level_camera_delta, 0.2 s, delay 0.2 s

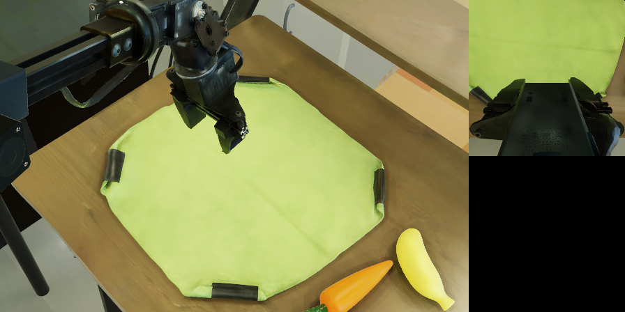R -22 486 416, 15 99 6, 72 -7 -69, 47. Camera 615, 0 79 61, 100 0 0

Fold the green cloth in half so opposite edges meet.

R477522547492504501496
